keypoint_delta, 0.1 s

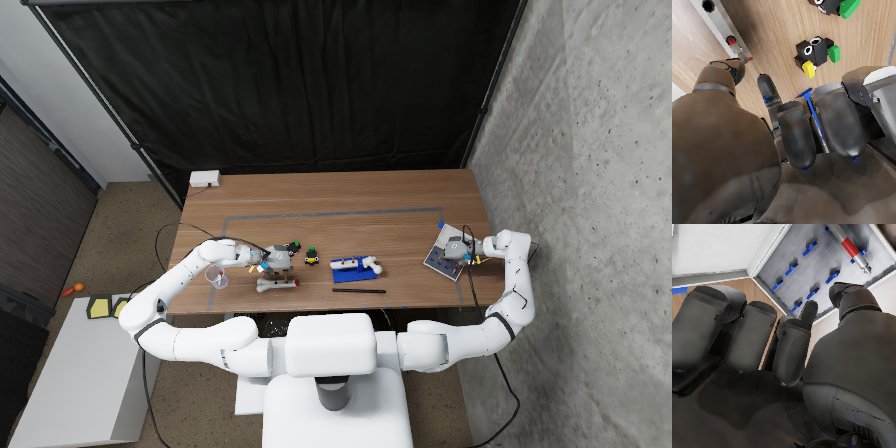R 465 1312 657, 25 95 18, 77 -8 -63, 17, tips -59 -150 230, -56 -175 231, -30 -144 134, -9 -147 131, 10 -154 123. L -229 1258 589, -15 97 21, 87 3 49, 16, tips -58 155 221, -57 179 222, -30 153 127, -9 155 123, 10 161 115. Camera 1392, -1 84 54, 100 1 0

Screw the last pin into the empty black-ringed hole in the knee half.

R513510502507498498501497506 L500500500504500502496499498t500501500i500499500
